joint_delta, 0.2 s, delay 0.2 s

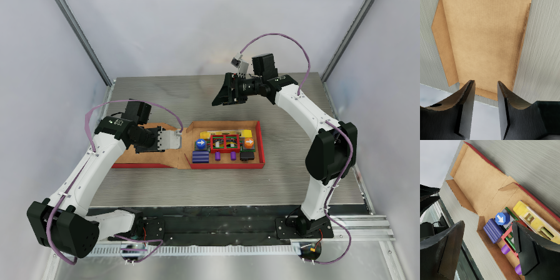R joints 21 110 99 -28 -42 18, 415 -12 230, 30 84 -46, 53 -55 -65, 61. L joints -16 71 66 -62 5 75, 270 249 169, 33 -20 -92, -94 -1 -33, 29. Camera -112 24 853, 50 1 -87, -1 -100 -2

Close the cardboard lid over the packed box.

R486508453598429354493 L625598489432620629522
